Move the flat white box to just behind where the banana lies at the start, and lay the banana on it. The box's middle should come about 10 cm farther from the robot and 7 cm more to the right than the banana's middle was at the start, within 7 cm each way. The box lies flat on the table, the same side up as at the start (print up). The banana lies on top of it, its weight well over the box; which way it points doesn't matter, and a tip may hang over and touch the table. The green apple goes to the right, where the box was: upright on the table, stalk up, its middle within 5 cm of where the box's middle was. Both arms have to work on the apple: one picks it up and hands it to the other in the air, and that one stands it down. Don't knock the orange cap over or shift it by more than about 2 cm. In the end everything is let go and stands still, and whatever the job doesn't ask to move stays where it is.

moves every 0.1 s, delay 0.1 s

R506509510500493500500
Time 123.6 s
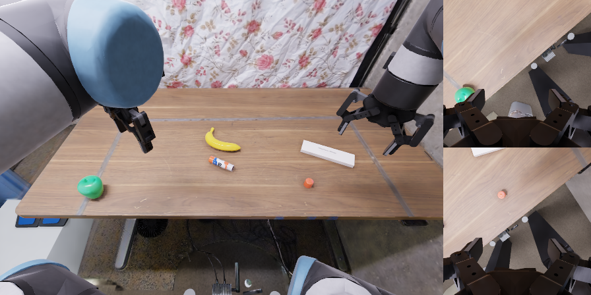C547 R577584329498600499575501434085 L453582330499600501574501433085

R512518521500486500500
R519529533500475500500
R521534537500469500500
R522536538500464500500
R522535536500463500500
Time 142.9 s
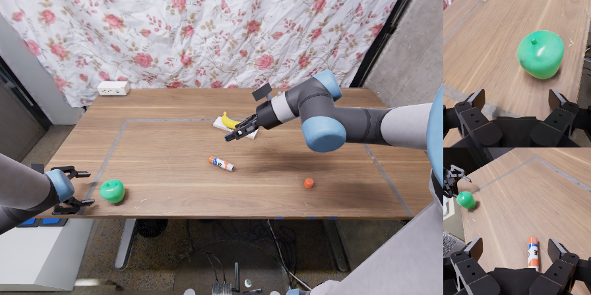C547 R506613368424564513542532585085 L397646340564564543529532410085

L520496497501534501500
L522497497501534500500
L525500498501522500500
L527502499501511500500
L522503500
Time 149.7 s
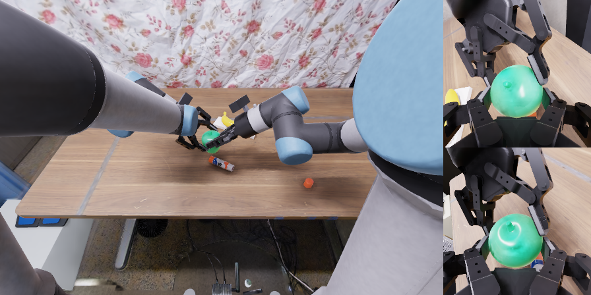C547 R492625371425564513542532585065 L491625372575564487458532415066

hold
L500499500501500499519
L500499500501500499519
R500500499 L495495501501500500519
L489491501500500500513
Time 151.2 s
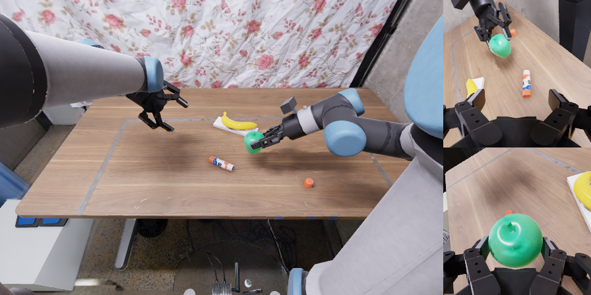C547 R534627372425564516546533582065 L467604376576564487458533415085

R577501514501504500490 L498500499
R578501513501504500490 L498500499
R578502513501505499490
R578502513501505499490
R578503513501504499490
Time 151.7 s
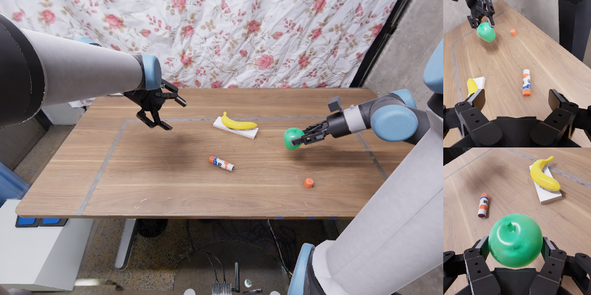C547 R569628377427564522552532579065 L467604376576564487458533415085

R578503512500504500490
R574511511500504500490
R570518511500503500490
R548531508
R529538505
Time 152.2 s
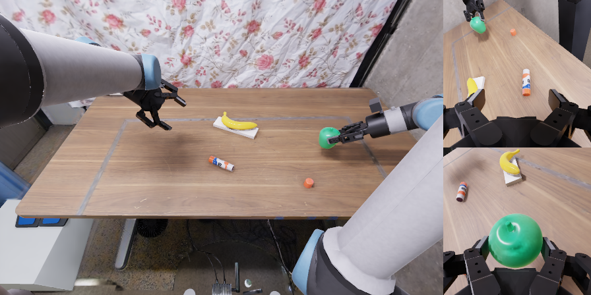C547 R601634382428564526556532576065 L467604376576564487458533415085

R511535502
R506527501
R503516501
R502511501
R502505501
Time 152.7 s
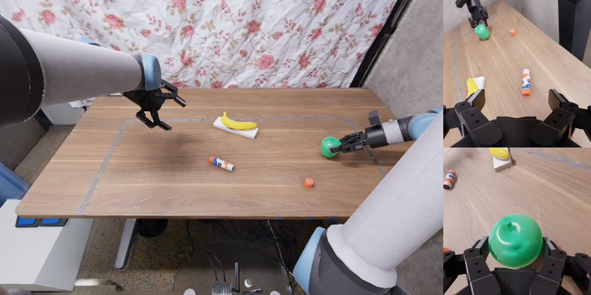C547 R603645382427564526556533576065 L467604376576564487458533415085

R502503501
R502501501
R502501501
R502500501
hold
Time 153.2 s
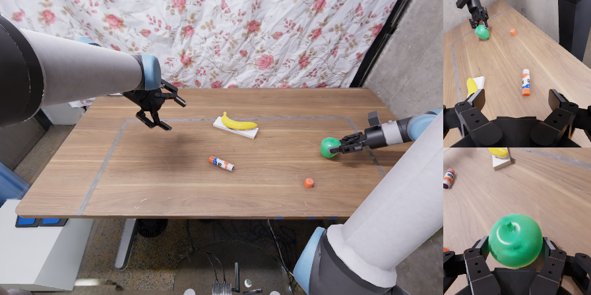C547 R603646382428564526556532576065 L467604376576564487458533415085

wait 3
R501500500500500500514
R501500500500500500507
R501500500500500500520
R500500500500500500515
R505495498500500500510
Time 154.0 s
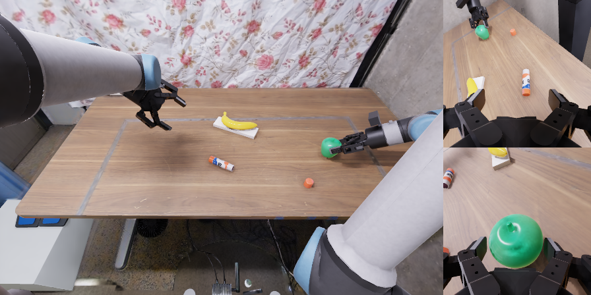C547 R603646382428564526556532576084 L467604376576564487458533415085

R510491496
R519482493
R524476491
R529464490
R530457489
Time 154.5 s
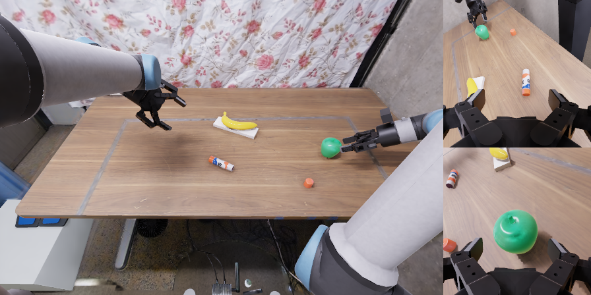C547 R612638379428564526556532576085 L467604376576564487458533415085

R525455491
R519458492
R512466495
R510472495
R505485497
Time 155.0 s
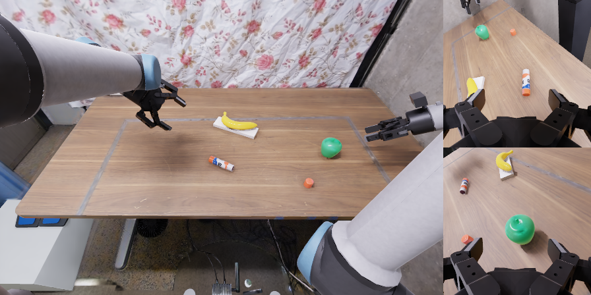C547 R621622376428564526556532576085 L467604376576564487458533415085

R502492498
R499497500
R499497500
R499497499
R499498499
hold
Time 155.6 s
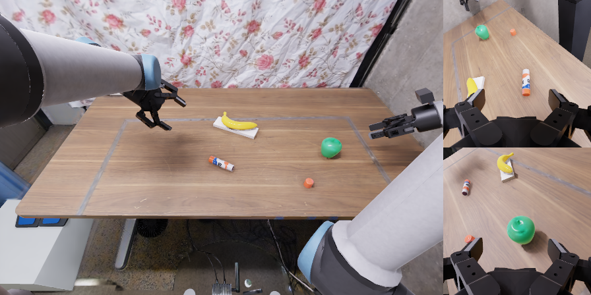C547 R621620376428564526556532576085 L467604376576564487458533415085

hold
hold
hold
hold
hold
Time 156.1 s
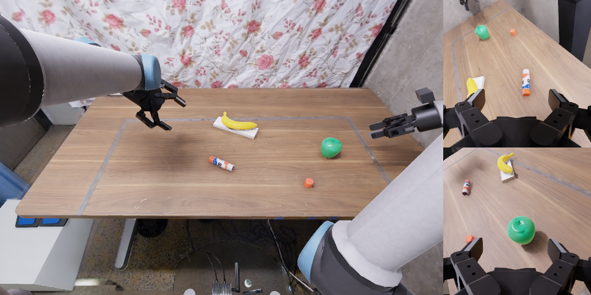C547 R621620376428564526556532576085 L467604376576564487458533415085

hold
hold
hold
hold
hold
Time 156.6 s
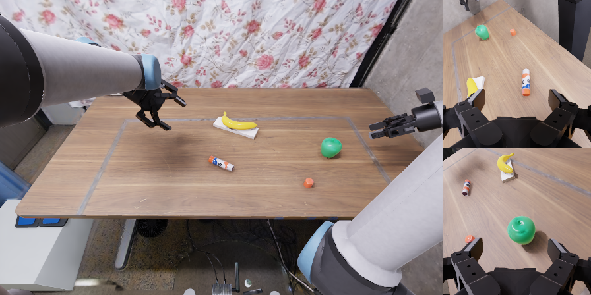C547 R621620376428564526556532576085 L467604376576564487458533415085

hold
hold
hold
hold
hold
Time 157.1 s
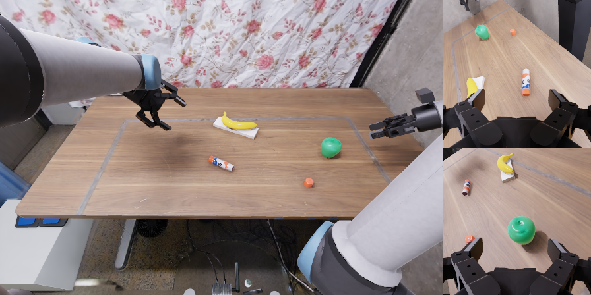C547 R621620376428564526556532576085 L467604376576564487458533415085

done
